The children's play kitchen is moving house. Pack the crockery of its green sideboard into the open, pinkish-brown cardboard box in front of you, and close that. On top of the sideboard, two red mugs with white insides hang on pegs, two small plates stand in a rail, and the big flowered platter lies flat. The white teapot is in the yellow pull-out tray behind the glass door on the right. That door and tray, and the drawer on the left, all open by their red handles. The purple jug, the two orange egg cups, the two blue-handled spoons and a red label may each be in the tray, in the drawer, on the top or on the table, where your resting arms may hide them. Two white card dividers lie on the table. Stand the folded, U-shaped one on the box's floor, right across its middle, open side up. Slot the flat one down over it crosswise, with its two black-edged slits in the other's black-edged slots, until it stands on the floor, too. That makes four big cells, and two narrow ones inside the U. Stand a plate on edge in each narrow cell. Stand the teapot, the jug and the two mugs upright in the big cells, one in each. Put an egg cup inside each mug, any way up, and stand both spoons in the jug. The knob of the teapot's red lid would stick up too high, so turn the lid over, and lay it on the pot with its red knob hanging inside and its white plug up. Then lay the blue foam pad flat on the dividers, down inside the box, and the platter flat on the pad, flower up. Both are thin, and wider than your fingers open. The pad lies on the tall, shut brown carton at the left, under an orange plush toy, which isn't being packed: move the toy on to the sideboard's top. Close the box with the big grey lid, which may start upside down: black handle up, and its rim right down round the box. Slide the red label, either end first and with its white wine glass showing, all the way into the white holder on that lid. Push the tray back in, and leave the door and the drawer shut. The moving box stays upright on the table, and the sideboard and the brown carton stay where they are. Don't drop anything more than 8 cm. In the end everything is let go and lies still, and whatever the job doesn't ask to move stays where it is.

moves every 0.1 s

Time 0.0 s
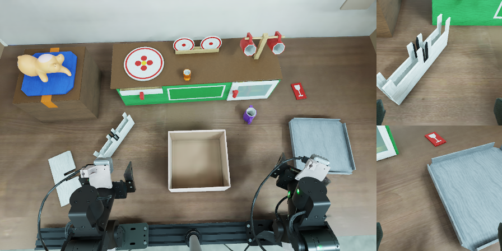C569 R587667286533550580592503460094 L449669285503553585600495500094

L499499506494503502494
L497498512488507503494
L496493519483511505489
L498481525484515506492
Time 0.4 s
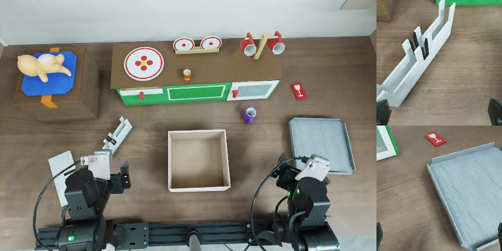C569 R587667286533550580592503460094 L446672288503569573600497498082

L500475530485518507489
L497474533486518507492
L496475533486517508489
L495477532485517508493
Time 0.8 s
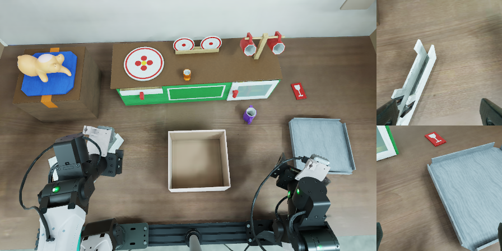C569 R587667286533550580592503460094 L445668296509585552599500483068

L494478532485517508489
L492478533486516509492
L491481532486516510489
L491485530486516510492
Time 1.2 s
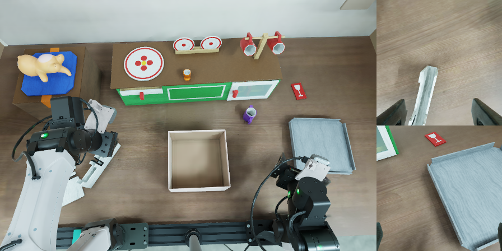C569 R587667286533550580592503460094 L443664303510594532596500471055

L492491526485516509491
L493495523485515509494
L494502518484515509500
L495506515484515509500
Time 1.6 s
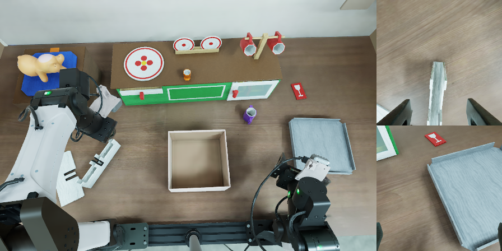C569 R587667286533550580592503460094 L441664308505600506589498455046

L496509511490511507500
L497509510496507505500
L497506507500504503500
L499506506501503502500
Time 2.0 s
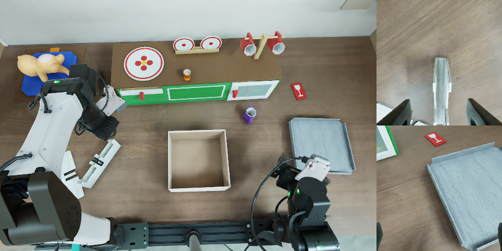C569 R587667286533550580592503460094 L441668309501600498587498450046

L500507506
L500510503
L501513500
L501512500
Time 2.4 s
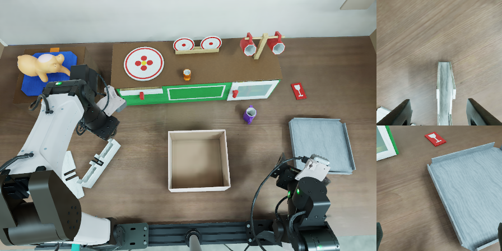C569 R587667286533550580592503460094 L440669310501600500586499449046

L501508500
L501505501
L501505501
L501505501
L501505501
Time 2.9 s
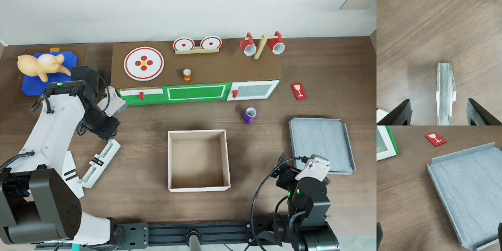C569 R587667286533550580592503460094 L440670310501600499586499449046

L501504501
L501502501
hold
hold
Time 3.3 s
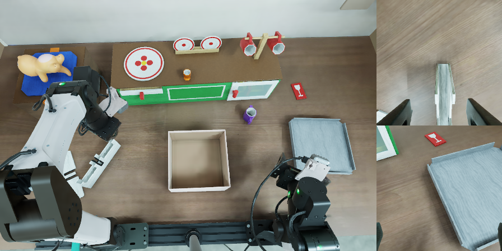C569 R587667286533550580592503460094 L441671310501600499586499448046

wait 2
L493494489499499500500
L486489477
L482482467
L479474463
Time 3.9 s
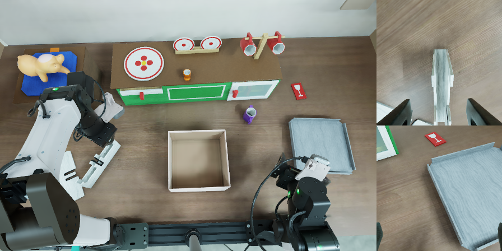C569 R587667286533550580592503460094 L437670304501600496586497449046

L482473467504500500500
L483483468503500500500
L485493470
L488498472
